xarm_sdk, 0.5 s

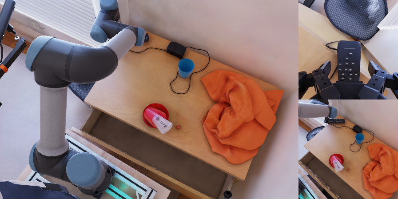R 630 249 36, 2 -3 -100, 77 64 0, 75. Camera -46 -288 1323, 34 18 -93, 47 -89 0
arm.set_servo_cartesian([630.3, 249.2, 35.7, -180.0, 1.9, 129.8])
arm.set_gripper_position(746)

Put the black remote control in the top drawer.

arm.set_servo_cartesian([629.2, 248.8, 26.9, -180.0, 1.9, 129.1])
arm.set_gripper_position(345)
